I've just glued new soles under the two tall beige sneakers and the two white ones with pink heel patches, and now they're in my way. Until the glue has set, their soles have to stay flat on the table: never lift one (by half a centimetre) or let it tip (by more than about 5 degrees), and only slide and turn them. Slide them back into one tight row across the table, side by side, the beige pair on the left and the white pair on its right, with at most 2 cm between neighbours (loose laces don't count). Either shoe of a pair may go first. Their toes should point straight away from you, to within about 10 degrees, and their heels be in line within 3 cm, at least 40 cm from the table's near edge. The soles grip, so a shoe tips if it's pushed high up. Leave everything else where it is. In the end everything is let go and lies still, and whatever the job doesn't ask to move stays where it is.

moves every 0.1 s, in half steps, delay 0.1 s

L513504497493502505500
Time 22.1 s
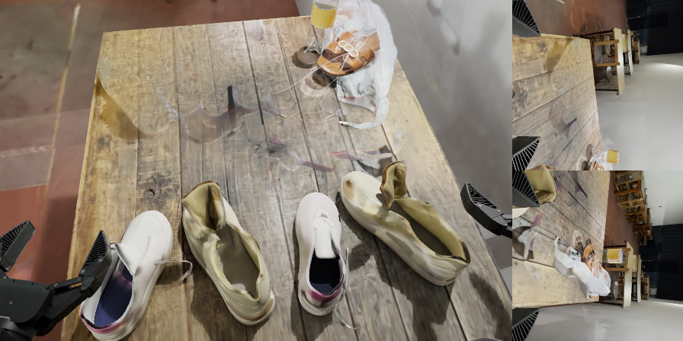C562 R602628322464531588592501538108e615641192 L437623298512526596599502487108e452638166

L528506492483502511500
L551498491477506519500
L563488492474508525500e401512625
L567476495475510527500e341454636
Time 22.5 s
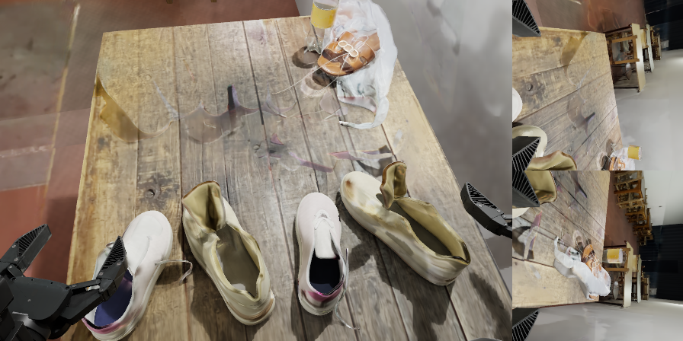C562 R602628322464531588592501538108e615641192 L445626296512540591599506484108e442637172

L565468494472512531500e292342582
L573474484466514533500e280260564
L586480475457516535500e296204582
L560500473461510526500e364268573
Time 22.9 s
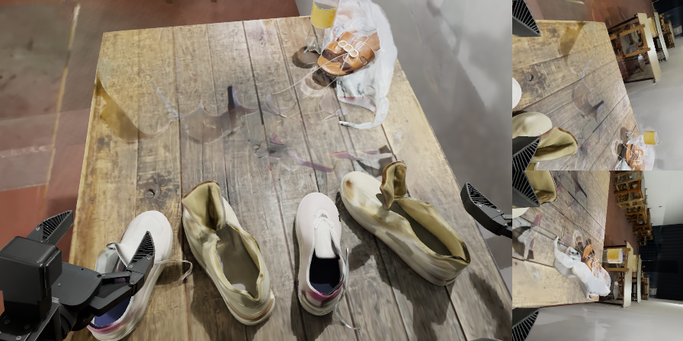C562 R602628322464531588592501538108e615641192 L457620296512551585595518476108e418620186

L554512469461508526500e417284585
L562510473468512523500
L539506484482510516500
L537510484482510516500
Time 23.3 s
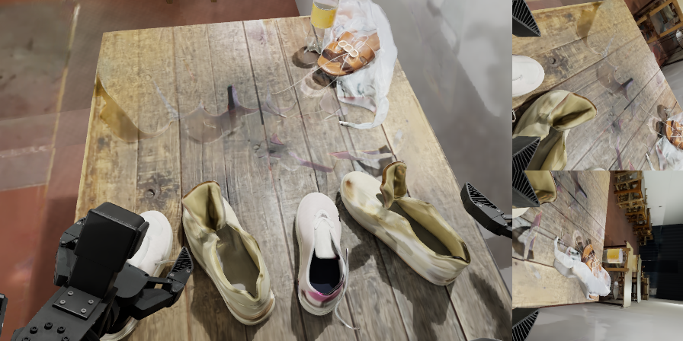C562 R602628322464531588592501538108e615641192 L468620291508569571590525465108e401582200

L552516477476512517500
L535512483482510514500
L534520485482510514500
L550530479476514517500
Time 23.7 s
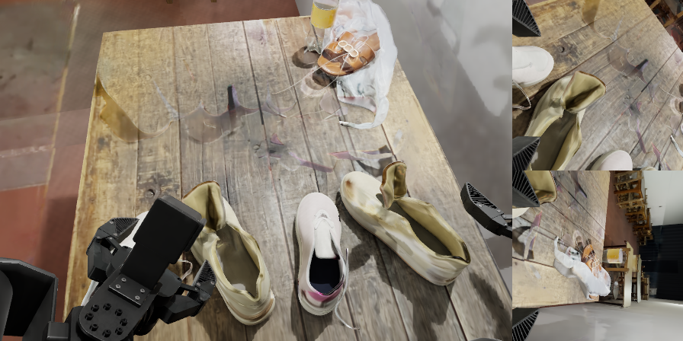C562 R602628322464531588592501538108e615641192 L477623287505580560584529454108e405556214

L535522483483512512500
L532524487483512512500
L545536482476514515500
L534526487483510512500
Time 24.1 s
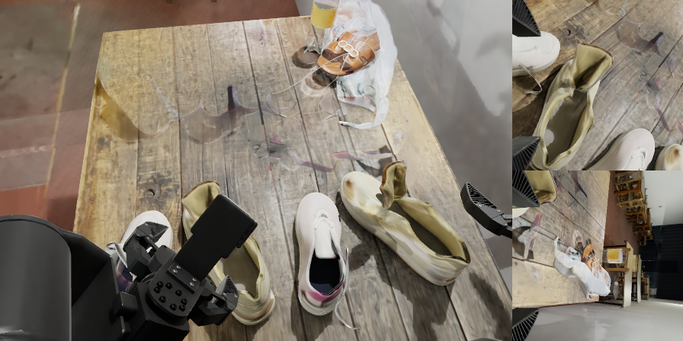C562 R602628322464531588592501538108e615641192 L485628283502588547577529443108e414541227

L532530487483512511500
L543540483476516513500e572474580
L532530487483512511500
L529526490486510509500
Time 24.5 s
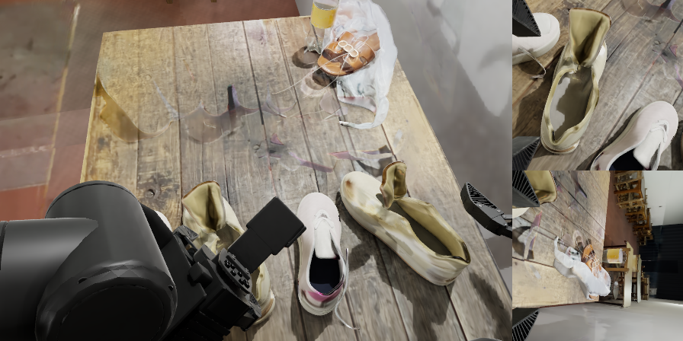C562 R602628322464531588592501538108e615641192 L493635280498594535569527432108e428533241

L530530486482510508500
L529530488482510508500
L520520492488508506500
L518516494491506504500
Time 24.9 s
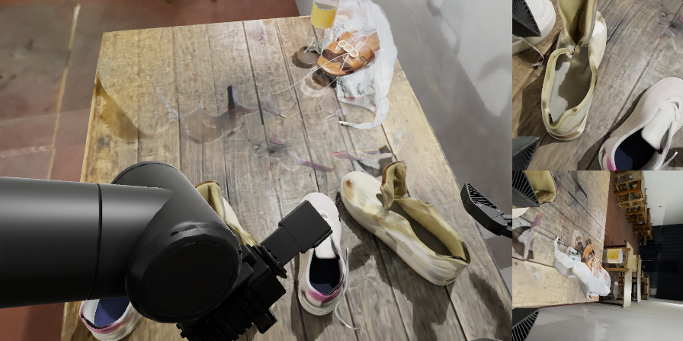C562 R602628322464531588592501538108e615641192 L498640278494597525562523425108e437531251

L516516493491506504500
L513514495491506504500
L512512494493504503500
L512510494493504503500
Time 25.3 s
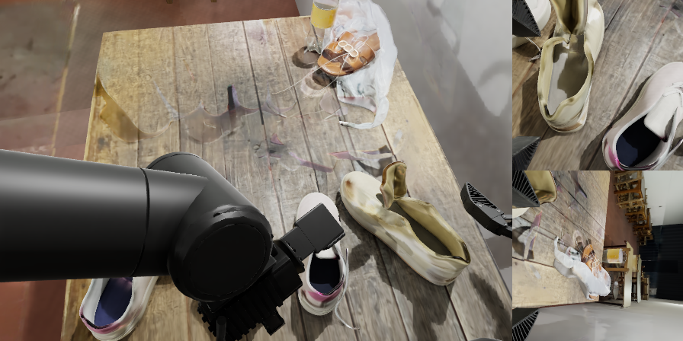C562 R602628322464531588592501538108e615641192 L500643277492598520559520422108e443532256

L512510494493504503500
L511510496493504503500
L507508495496502501500
L505504497494538507500
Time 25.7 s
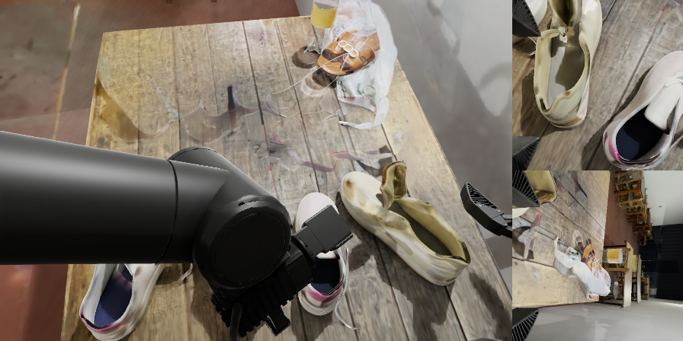C562 R602628322464531588592501538108e615641192 L502645276491598516556518419108e447533259

L502500498491574512500
L506500499491586512500
L506500499491588510500
L510500494491588512500
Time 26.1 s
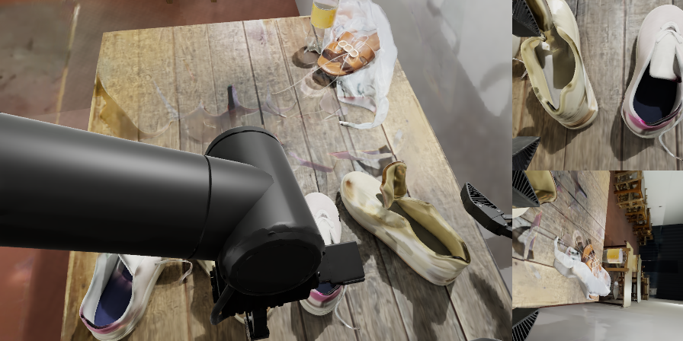C562 R602628322464531588592501538108e615641192 L501645277490598515509516402108e448539264

L510500492490588510500e477576530
L513502489490588510500e464480471
L502496492491602514500
L490492490489622522500e458394408
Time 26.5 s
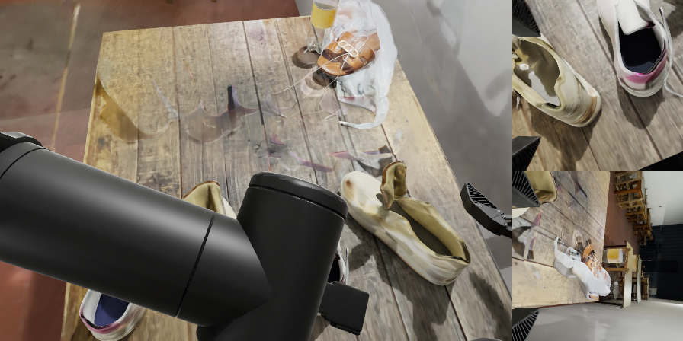C562 R602628322464531588592501538108e615641192 L505646278494599515463512408108e445548268

L475492482489638530500e458398404
L456494476492610533500e468424423
L442496476497574532500e480450446
L452500487497534520500e488476471
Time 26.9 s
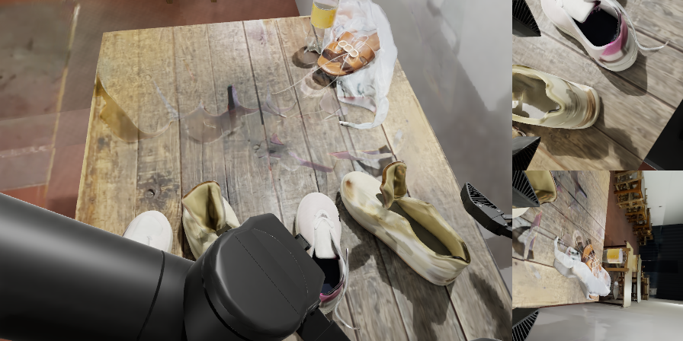C562 R602628322464531588592501538108e615641192 L507645277495599515419505441108e441537259

L482500498499506506500
L496500501
hold
hold
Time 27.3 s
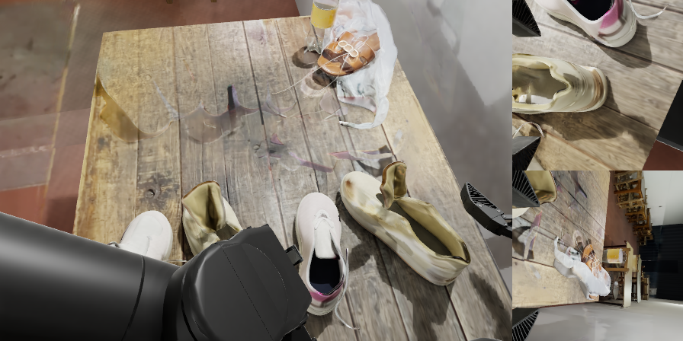C562 R602628322464531588592501538108e615641192 L503645276491599515414500449108e440535256

L498530502
L497560503
L495554497
L495548497
L498546502
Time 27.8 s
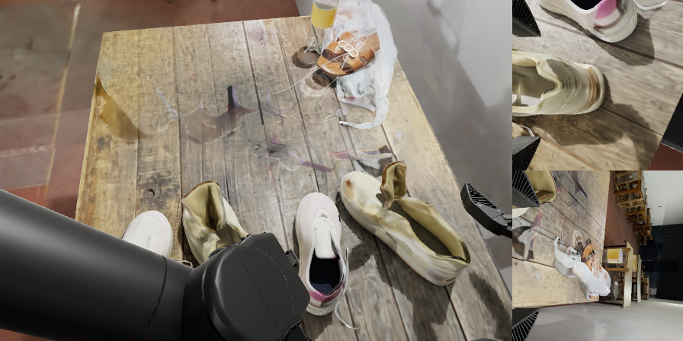C562 R602628322464531588592501538108e615641192 L503654277491598515414500448108e443538261

L495546497
L496538499
L498530500
L498524500
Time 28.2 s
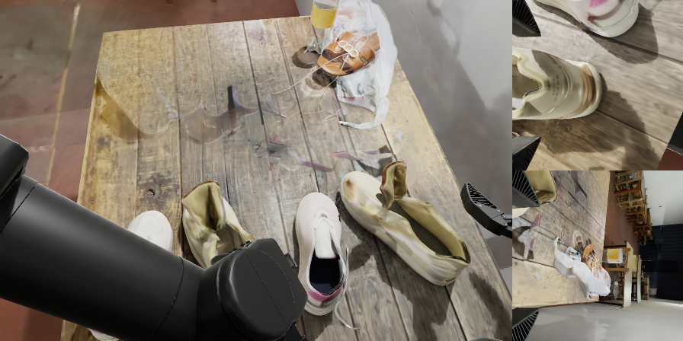C562 R602628322464531588592501538108e615641192 L502661277491598515414500448108e446542265

L500520500
L498518500
L498516500
L498516500
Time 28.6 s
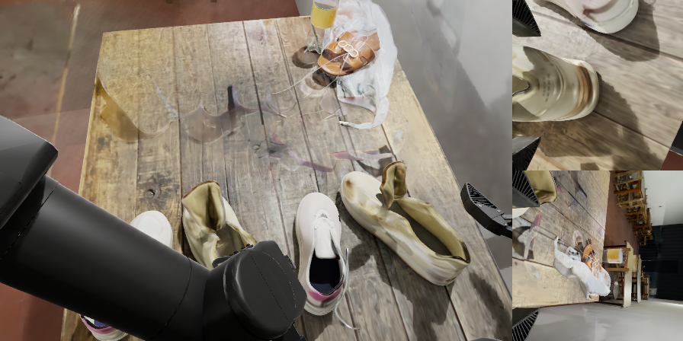C562 R602628322464531588592501538108e615641192 L502665277491598515414500448108e447545268

L500516500
L500512500
L500506500
hold
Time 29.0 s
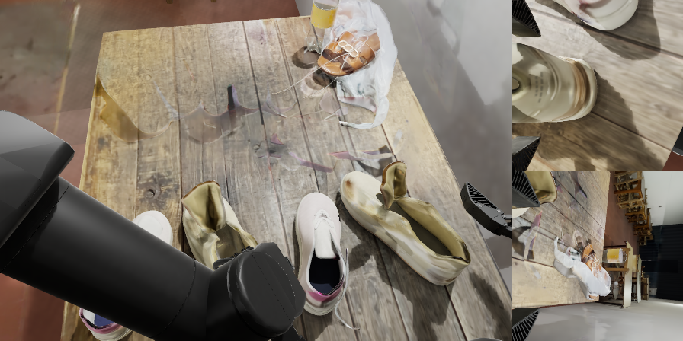C562 R602628322464531588592501538108e615641192 L502667277491598515414500448108e448546269

hold
hold
L500500500500502500460
L500500500500502500460
L500500500500500500464
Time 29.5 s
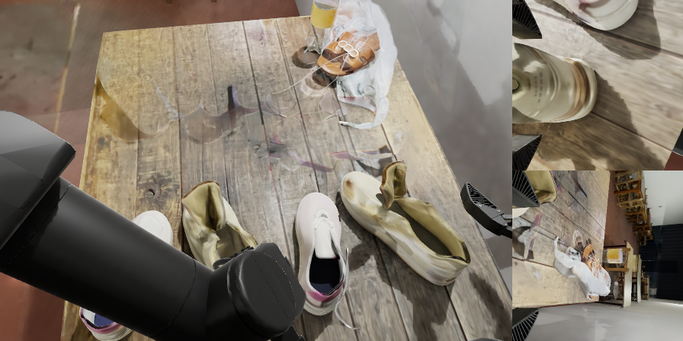C562 R602628322464531588592501538108e615641192 L502668277491598515414500449098e448547269

L500500500500500500478
L500500500500500500483
L500500500500500500483
L500500500500500500483
L500494500
L500488500
L498490500
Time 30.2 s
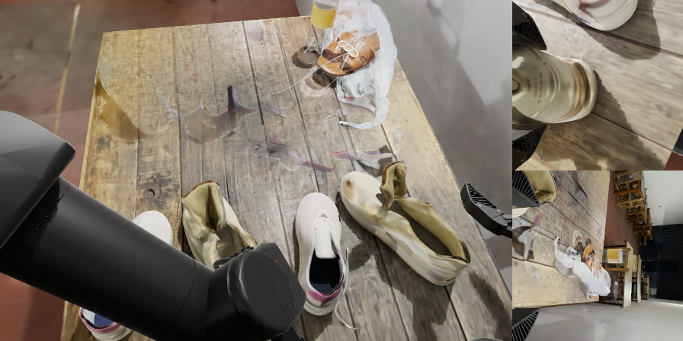C562 R602628322464531588592501538108e615641192 L502667277491598515414500449086e448546269

L500494500
L500496498
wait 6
L498500508
L496500516
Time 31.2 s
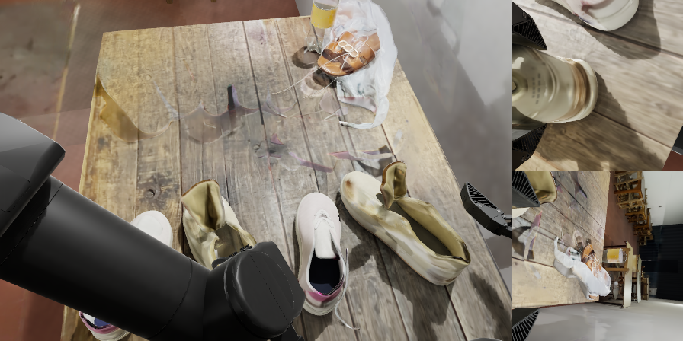C562 R602628322464531588592501538108e615641192 L502666277491599515414500449086e447545268

L491500529502502500490
L487500540502502500490
L483500547502502500490
L482498553502502500490
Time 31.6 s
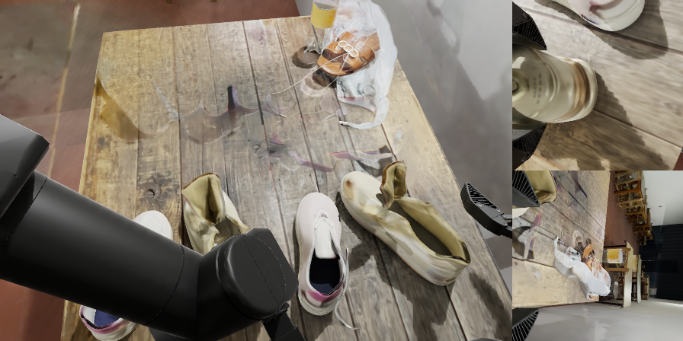C562 R602628322464531588592501538108e615641192 L501666281492599514413500451086e446544266

L479498557504504501490
L477498556e478504491
L477500554502502500490e479508493
L480502553
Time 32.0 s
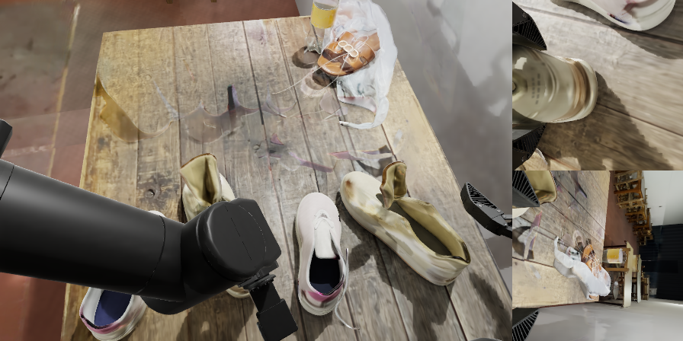C562 R602628322464531588592501538108e615641192 L497666290492599515411500455085e443543264

L478502552502502500490
L475500554502502500490
L476500552502502500490
L475500554
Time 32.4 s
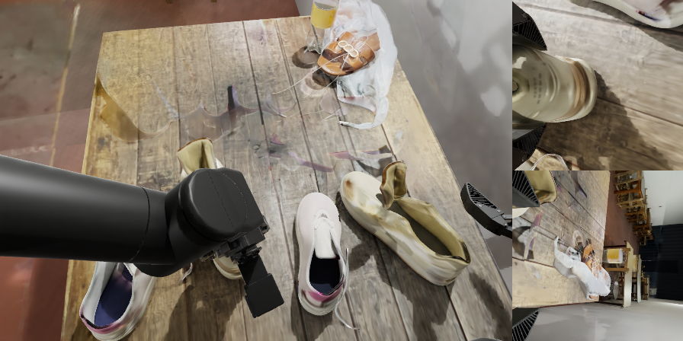C562 R602628322464531588592501538108e615641192 L494666299493599515410500457085e441544264

L476500552502502502490
L476500552
L475500554
L476502552502500500490
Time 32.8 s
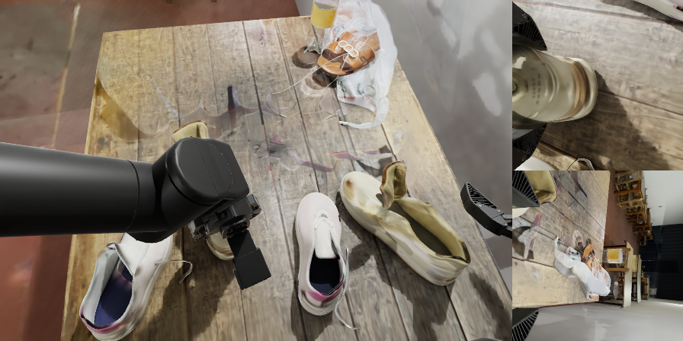C562 R602628322464531588592501538108e615641192 L490666308493599515409500459085e440545264

L476502552
L476502550
L474502551
L474502549502500500490
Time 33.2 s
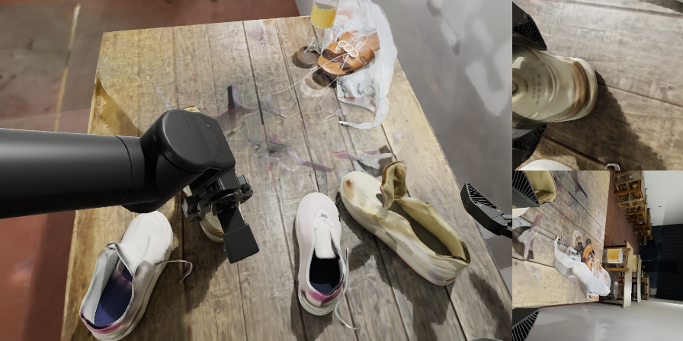C562 R602628322464531588592501538108e615641192 L487665317494599515409500459085e440547265

L474502549
L472502549502500502490
L470502549
L470502549502502502490
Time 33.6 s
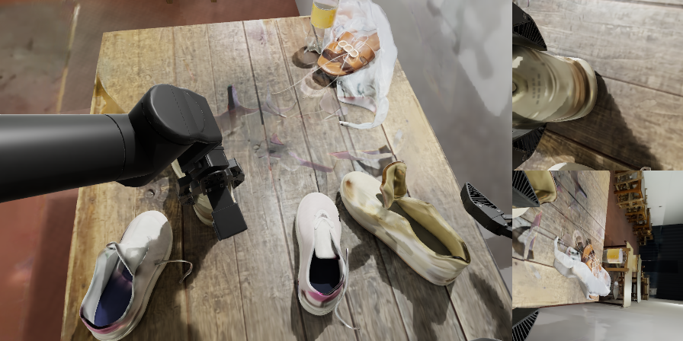C562 R602628322464531588592501538108e615641192 L482665326494599515408500460085e441550267

L469502546
L467502546502502500490
L463502543502504500490
L460502542502504502490
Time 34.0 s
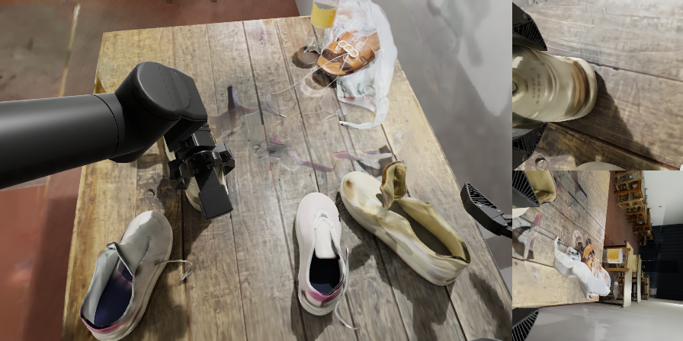C562 R602628322464531588592501538108e615641192 L477665334494599516407501463085e441552268

L458502538500504502490
L457502535502506502490e494524507
L451502534502508502490e493524505
L454500530500508500490
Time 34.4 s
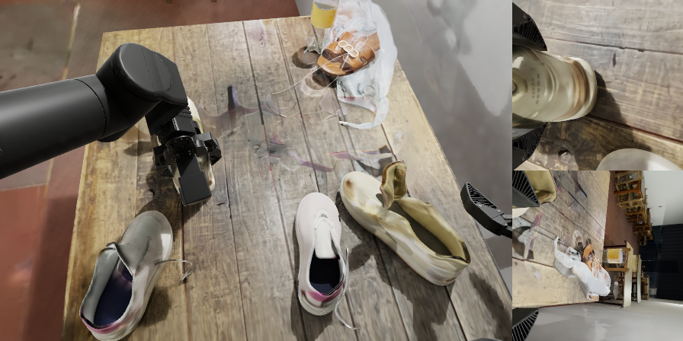C562 R602628322464531588592501538108e615641192 L470666340494599516405500468085e441556270

L452500530502508500490
L453500526502510500490
L468502515
L468502515502504502490
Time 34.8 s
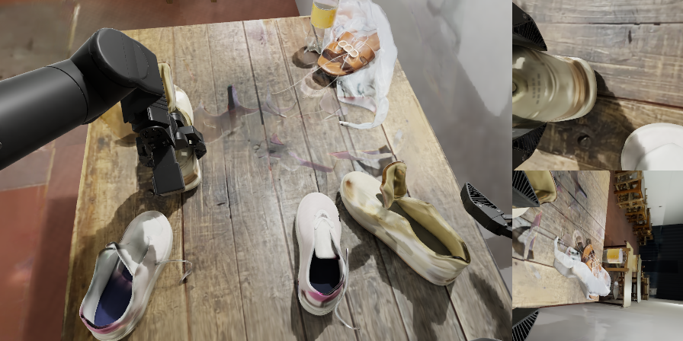C562 R602628322464531588592501538108e615641192 L463665344497599516403501474084e441559271

L471502512502506502490
L470502514502504502490
L475502511500504502490
L477502509
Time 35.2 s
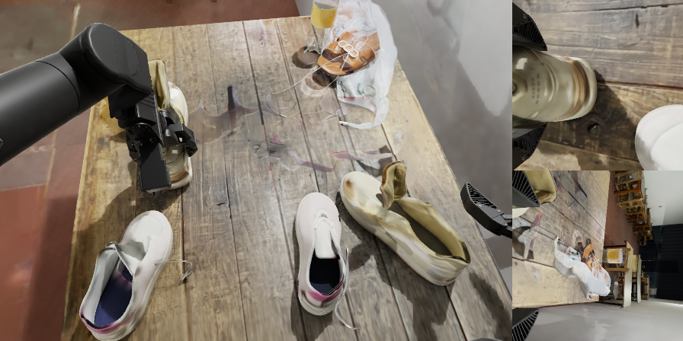C562 R602628322464531588592501538108e615641192 L458665346497599517402501479084e441561271

L479502510502502502490
L480502508502504502490
L480502508
L479500510502502500490
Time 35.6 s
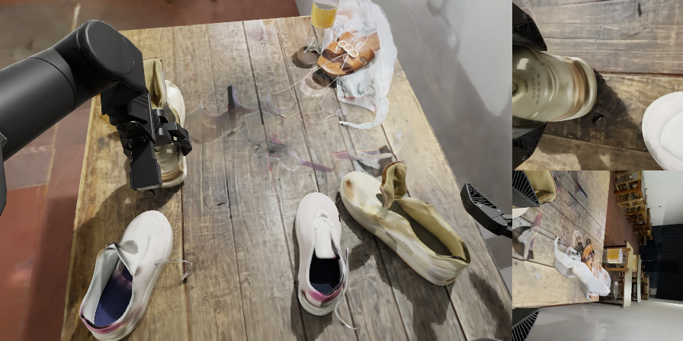C562 R602628322464531588592501538108e615641192 L455665347497599517402500481084e442562272

L484500507
L489500504
L491502504
L491502504
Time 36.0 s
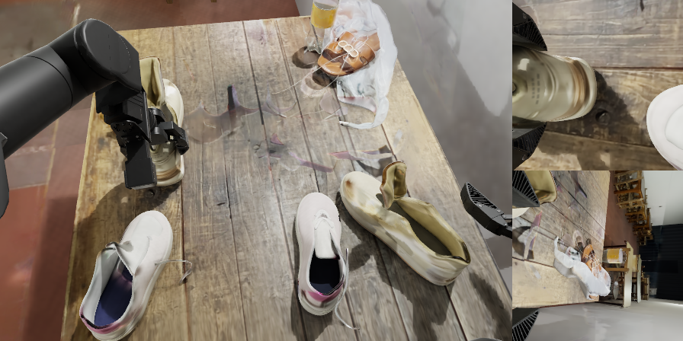C562 R602628322464531588592501538108e615641192 L454665348498599517402501482084e442562272

L491502504
L496502501
L496500501
hold
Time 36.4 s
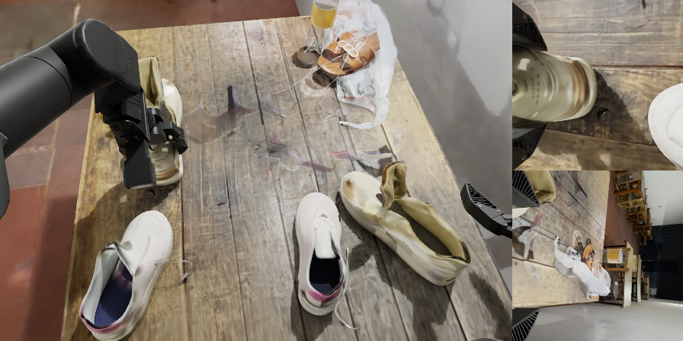C562 R602628322464531588592501538108e615641192 L453666348498598517402501482084e442562272

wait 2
L500504500
L500510500
L500508500500500500514
L502504500498500500514
L502502500500500500511
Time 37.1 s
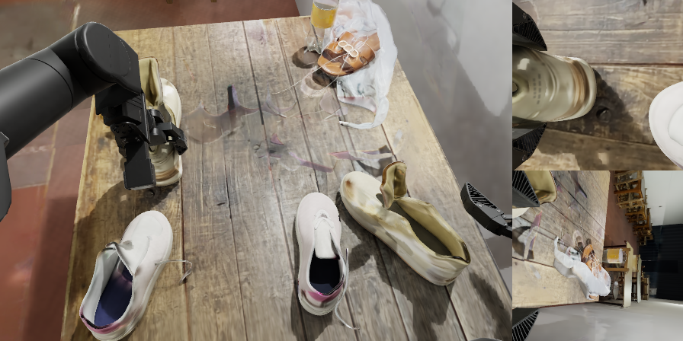C562 R602628322464531588592501538108e615641192 L452666348497598518402500482088e442563272

L505502497500502500506
L508502494
L505500497
L505500497
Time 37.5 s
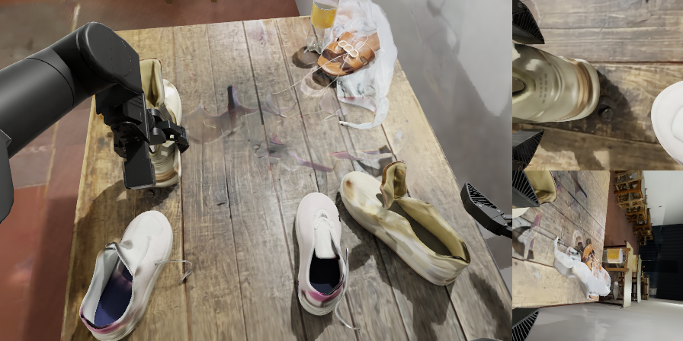C562 R602628322464531588592501538108e615641192 L452667349496598518402499482097e441562272

L504500499
L506488481
L510476465
L519460445
L529450429
L538454431498492498500
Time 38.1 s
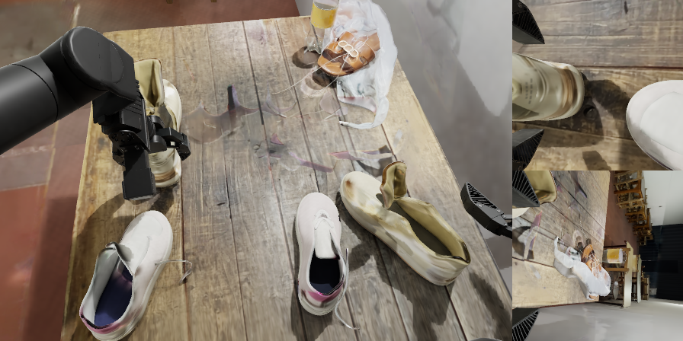C562 R602628322464531588592501538108e615641192 L455662340496598517402499482097e436556266

L542464442497486497500
L538476451496486499500
L543482457496482499500
L553486457496476499500
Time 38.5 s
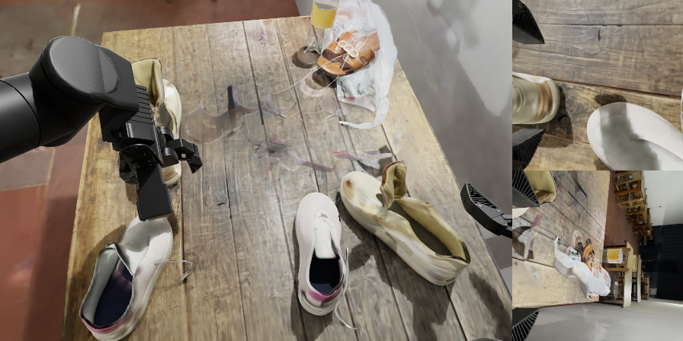C562 R602628322464531588592501538108e615641192 L463655328496599514404500472097e431548259

L555488459496476499500
L556490460496478499500
L560492461496478499500
L565492459496478499500
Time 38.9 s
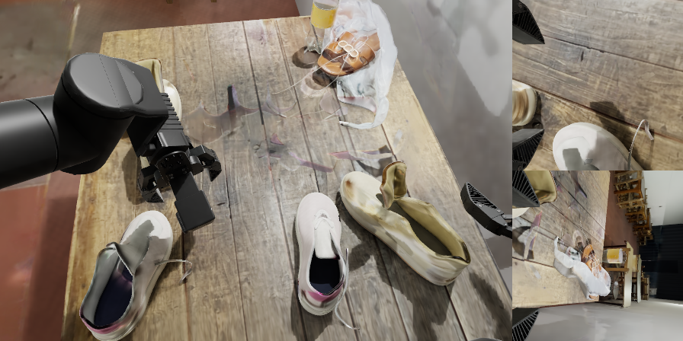C562 R602628322464531588592501538108e615641192 L473653320495599510411500454097e432545258

L540494476498488502500
L541494474500488500500
L551494467500480500500e511494505
L565494458498478500500e520492511
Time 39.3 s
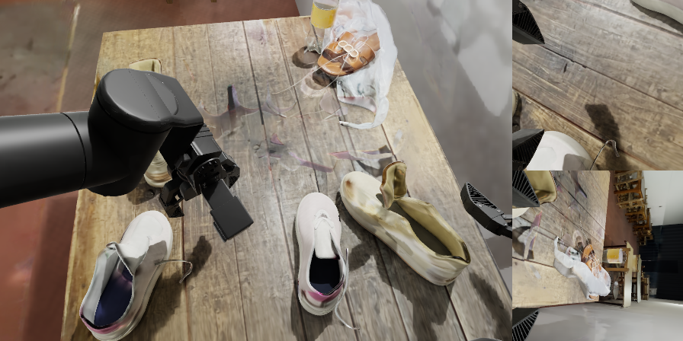C562 R602628322464531588592501538108e615641192 L481653315494599508417500444097e434542258

L546498471498486500500
L544498471500488500500
L553498465500480498500
L566496454500480498500
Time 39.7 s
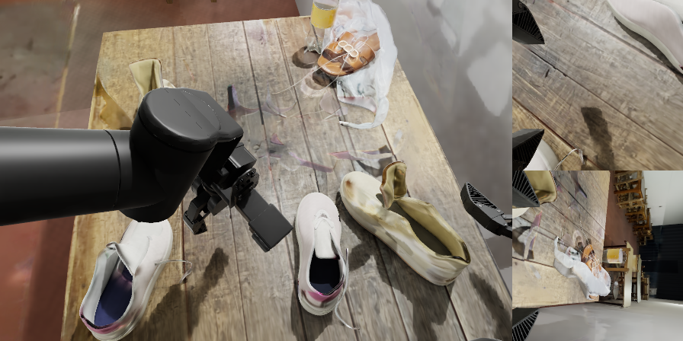C562 R602628322464531588592501538108e615641192 L491652309493600507426500433097e438541260

L544498469500488498500
L544500469502488498500
L551500465505480497500
L566500454503482497500
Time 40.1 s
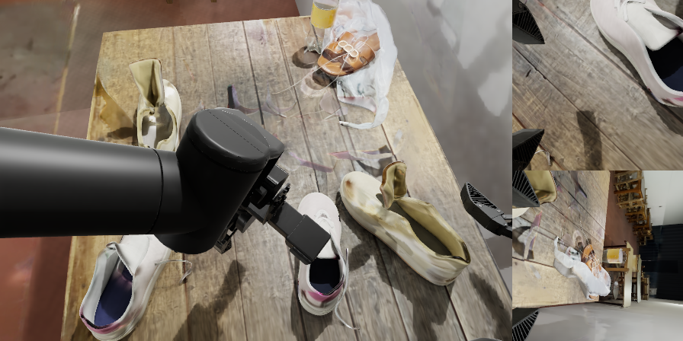C562 R602628322464531588592501538108e615641192 L502651301494600507438502422097e444540263

L544500469502490498500
L544500469502490498500
L552502461505480497500e531534534
L567502452505480495500e540548542
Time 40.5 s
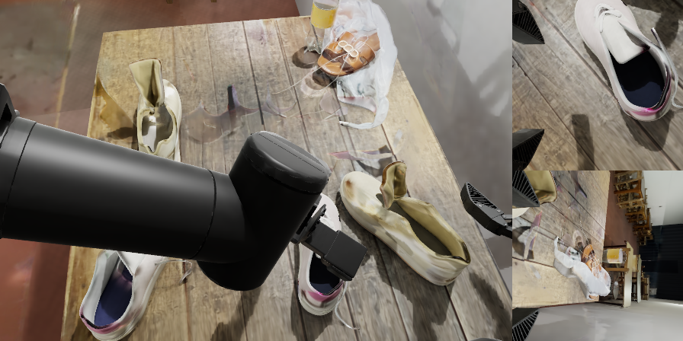C562 R602628322464531588592501538108e615641192 L511651294495599509448505415097e451541267

L549502464501490494500
L549502466503490495500
L549502464507482495500
L559502456504484493500
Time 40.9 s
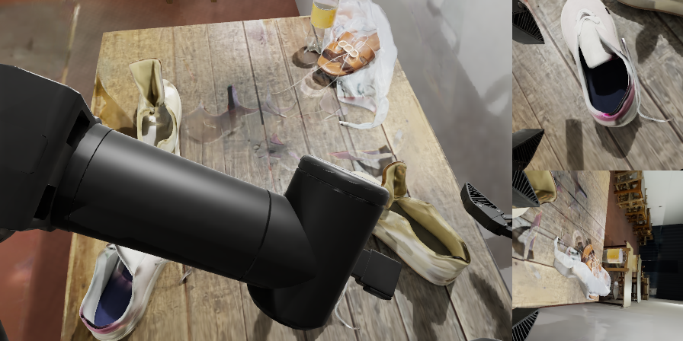C562 R602628322464531588592501538108e615641192 L521652287496599512459510409097e458549273

L551500467504488493500
L541502474503490495500e548476499
L534502477501490496500e544446486
L518500494506490499500
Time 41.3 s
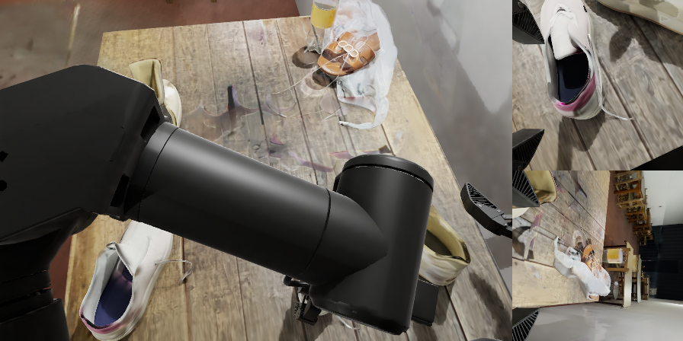C562 R602628322464531588592501538108e615641192 L530653279500599513467513406097e467554277

L513500495504492499500
L512502492
L513500495502496498500e513508505
L512502492502494498500e507536516
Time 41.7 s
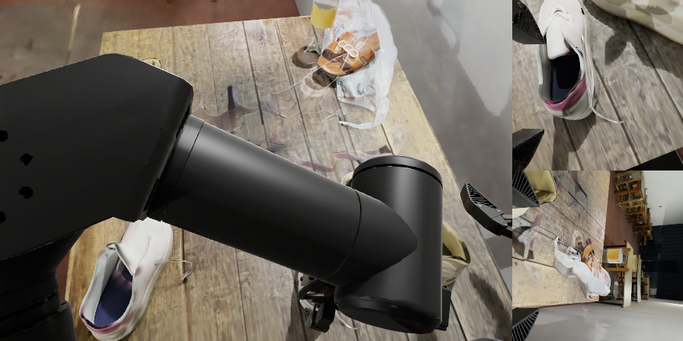C562 R602628322464531588592501538108e615641192 L533652278500599516473516405097e472550276

L513502489
L518504486498496498500
L515502489
L508502494499460494500
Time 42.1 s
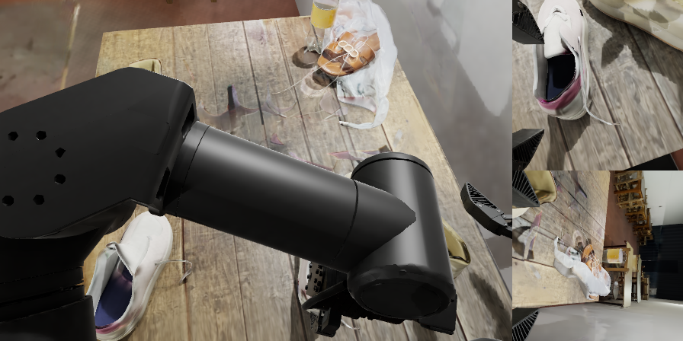C562 R602628322464531588592501538108e615641192 L535653277501598518477518404097e472557279

L505500495499420487500
L494500515503404488500
L488500518503404488500
L488502508501406486500
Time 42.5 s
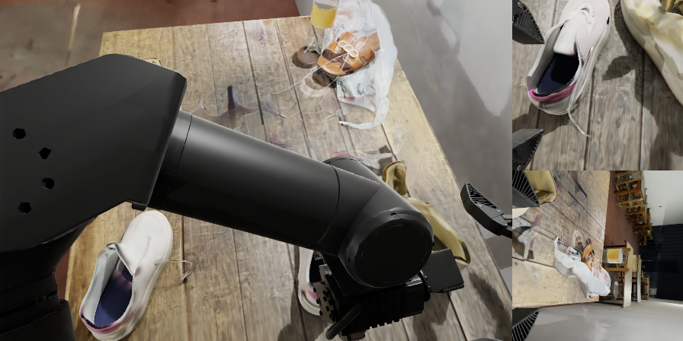C562 R602628322464531588592501538108e615641192 L537652275502599517531516406097e469551277

L489502504499406485500e438528502
L490504498497406485500e437554508
L498506491496408483500
L500502490498408481500
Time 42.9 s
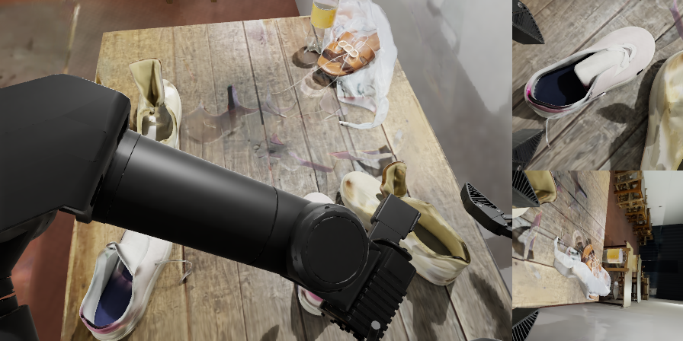C562 R602628322464531588592501538108e615641192 L535653277500598518586509450097e459555276

L500502492498408483500e476576513
L500502490498448489500e485564511
L508504483495488495500
L505498497
